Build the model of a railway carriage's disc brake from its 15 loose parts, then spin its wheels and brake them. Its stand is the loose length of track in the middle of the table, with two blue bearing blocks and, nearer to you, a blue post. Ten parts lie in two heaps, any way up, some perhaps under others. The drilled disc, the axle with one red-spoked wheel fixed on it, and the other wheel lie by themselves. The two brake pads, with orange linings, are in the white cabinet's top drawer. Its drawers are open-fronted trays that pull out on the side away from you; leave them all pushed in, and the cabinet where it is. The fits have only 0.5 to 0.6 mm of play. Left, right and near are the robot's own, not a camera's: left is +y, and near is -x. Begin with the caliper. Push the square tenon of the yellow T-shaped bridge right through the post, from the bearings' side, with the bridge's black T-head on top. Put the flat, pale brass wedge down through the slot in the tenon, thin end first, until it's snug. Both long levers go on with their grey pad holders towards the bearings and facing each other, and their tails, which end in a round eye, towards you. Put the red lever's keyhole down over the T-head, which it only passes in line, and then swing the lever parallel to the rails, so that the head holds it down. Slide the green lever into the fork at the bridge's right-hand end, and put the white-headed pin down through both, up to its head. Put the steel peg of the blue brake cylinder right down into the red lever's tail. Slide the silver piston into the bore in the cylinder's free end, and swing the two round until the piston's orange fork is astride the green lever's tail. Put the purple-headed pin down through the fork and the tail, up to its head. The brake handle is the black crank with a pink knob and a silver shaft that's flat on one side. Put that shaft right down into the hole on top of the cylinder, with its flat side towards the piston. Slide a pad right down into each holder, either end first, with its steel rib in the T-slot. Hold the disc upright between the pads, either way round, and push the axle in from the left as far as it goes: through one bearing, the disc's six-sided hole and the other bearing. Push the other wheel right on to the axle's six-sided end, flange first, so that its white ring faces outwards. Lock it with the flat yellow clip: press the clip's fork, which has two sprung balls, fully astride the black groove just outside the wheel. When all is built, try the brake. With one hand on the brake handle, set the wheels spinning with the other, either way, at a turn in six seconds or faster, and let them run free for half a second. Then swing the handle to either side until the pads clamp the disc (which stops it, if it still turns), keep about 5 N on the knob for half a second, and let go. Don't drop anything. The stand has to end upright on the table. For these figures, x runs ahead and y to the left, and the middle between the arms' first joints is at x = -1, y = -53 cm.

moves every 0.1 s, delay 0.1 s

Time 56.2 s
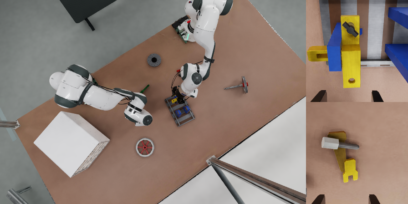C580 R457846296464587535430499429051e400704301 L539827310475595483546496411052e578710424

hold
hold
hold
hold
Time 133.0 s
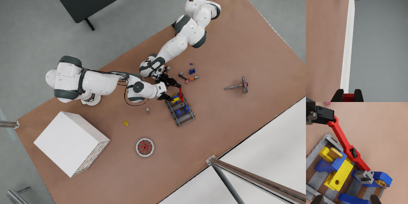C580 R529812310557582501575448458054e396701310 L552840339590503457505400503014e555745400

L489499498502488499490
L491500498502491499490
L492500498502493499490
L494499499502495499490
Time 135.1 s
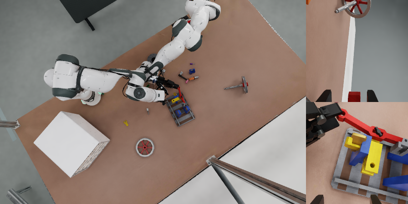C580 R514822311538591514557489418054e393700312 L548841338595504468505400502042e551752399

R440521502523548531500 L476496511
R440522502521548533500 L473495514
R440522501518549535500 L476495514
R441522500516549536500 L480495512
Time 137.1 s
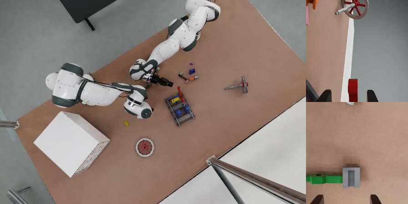C580 R468843312479588541426513434054e396703301 L538840342595503469504400502042e544756401

hold
hold
hold
hold
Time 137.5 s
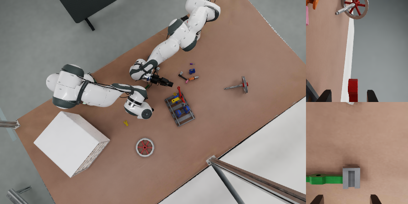C580 R468843313478588542426513434054e396703300 L538840342595503469504400503042e544756401

hold
R498503501
R497507503
R494518508500501501500
R491529512
R490539516
R489545518
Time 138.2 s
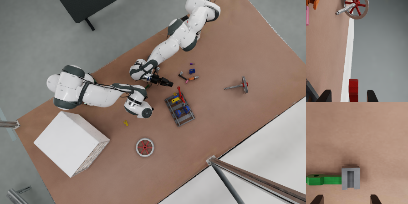C580 R467848315477588541425511434054e398705298 L538840342595503469504400503042e544756401

R489542517
R491537515501501500500
R493528511
R495521508
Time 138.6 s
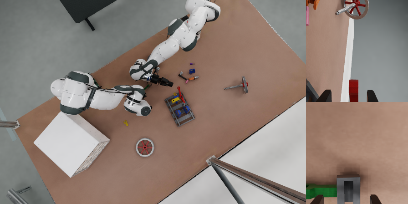C580 R464859320476587543425511435054e403709292 L538840342595503469504400502042e544756401

R497515505
R497511503
R498508501
R498506500
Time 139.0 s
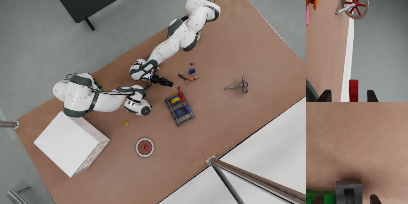C580 R463861322476587544425512435054e405711290 L538840342595503469504400502042e544756401

R498505500
R498504500
R498504500
R497503500
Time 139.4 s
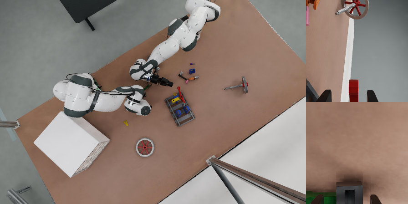C580 R464862322476587543425512435054e405711290 L538840342595503469504400502042e544756401

R497502500
R498501499
hold
hold
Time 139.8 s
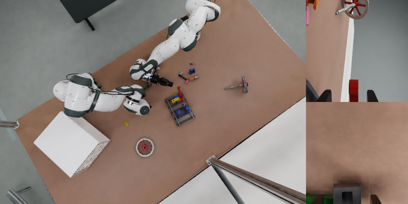C580 R463863322477587543425512435054e405711290 L538840342595503469504400502042e544756401

hold
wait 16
R500499501500500500460
R500499501500500500460
R499499501500500500460
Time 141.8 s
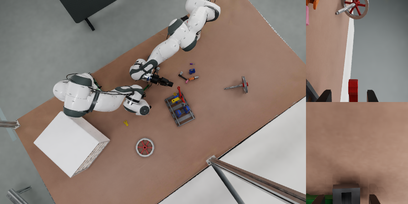C580 R463863321477588542425512435032e405711290 L538840342595503469504400503042e544756401

R499499501501500500466
R499499502501500500471
R499499502501500500471
R499499502501500500471
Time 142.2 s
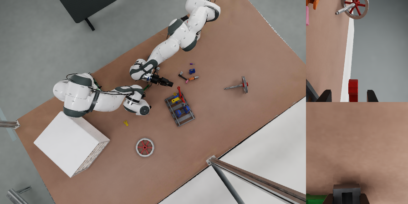C580 R463862321477588542425512435030e405711290 L538840342595503468504400503042e544756401

hold
hold
hold
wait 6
R501497500 L500493499499500502490
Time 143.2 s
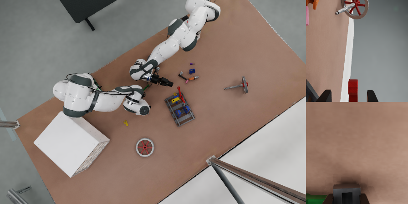C580 R463862321477588543425512435030e405710290 L538840342595503468504400503042e545755401

R501494500 L500486499497501504490
R502482500 L500469498493501509491
R503470500 L501454498491501514500
R512454500501505495490 L502436498488501520500
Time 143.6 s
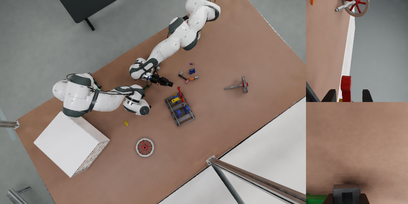C580 R463860322477587544424512436030e402709292 L536834341594506467509401508032e548748403

R520442498502509492490 L504423498486500523500
R533434497505515487490 L506416499485500525500
R541432495508520483490 L507414500484499525500
R551433495512525480490 L507416501484499525500
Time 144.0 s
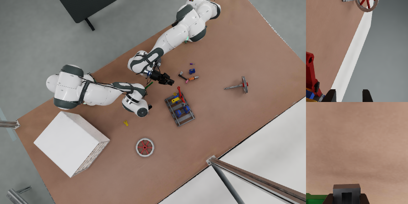C580 R475839325498583556417530453030e393702305 L536807338590525463535410525032e559726413

R558435495515527479490 L506418501484498525500
R562435497520527480490 L505419500484497526500
R565435498524527480490 L504419499484496526500
R568433498528526480490 L503419498484495527500
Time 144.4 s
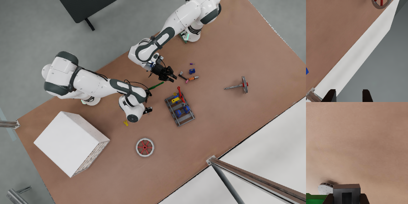C580 R490822326528569567416551483030e388698315 L537785337583539460553424538032e567710428

R571431497531524480490 L502418497484494527500
R567434495531520482490 L501429496483492531500
R562440495530517484490 L500439495482491534500
R551454495526512488490 L498459492480487541500
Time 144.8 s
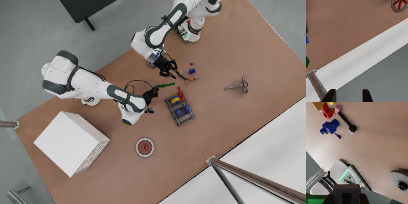C580 R509802328556539573428566521030e388699314 L537762336570557457571455555032e571700450

R541467494522508491490 L499474489479485546500
R529480493515505494490 L500490488479481550500
R520489492510503496490 L501498487480478553500
R515493492507502497490 L501501489483477549500
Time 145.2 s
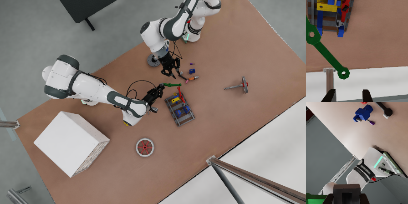C580 R515797328561527574432566532030e389699310 L537761332543578454569505572032e572698464

R512494492506501498490 L500500491486478546500
R511494492505501498490 L498498494490483535500
R511494492505501498490 L496496496493487527500
R510496494504501498490 L493493499496492516500
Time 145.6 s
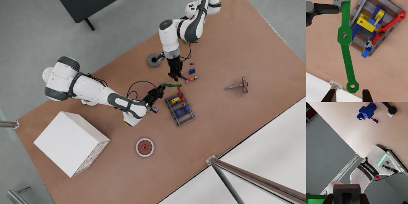C580 R516795327562525574433566534030e390700307 L539764330523584451549533580032e573697472

R507499497503501499490 L491491500497495510500
R504501500 L490489500498498506500
R502501502 L490489500499499505500
R500501503 L491489500499500504500
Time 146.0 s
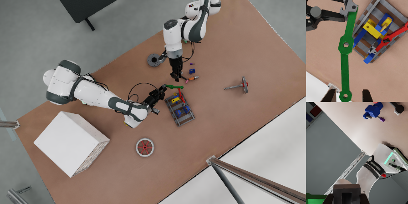C580 R518795326563522575434565537030e391701304 L538764330521584451545537581032e573697473

R500500503 L491489500499500504500
L493490499
L495492499
R499501498 L496495498
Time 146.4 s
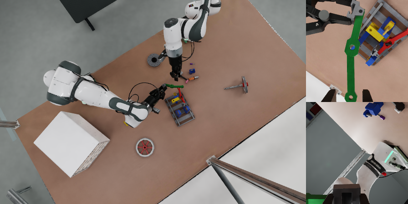C580 R518795327562522575434566536030e392701304 L537762330519584450544539581032e573697474

R498501498 L498498498
R498501498 L499500498
R498501499
L499502499
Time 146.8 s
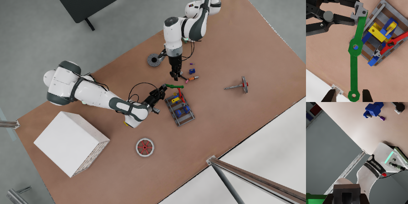C580 R518795326563522575434566536030e392701304 L536761330518584449544539581032e573697474

R498500500 L499502499
R498500501 L499502499
R498500501 L499502499
R498501501 L499502499
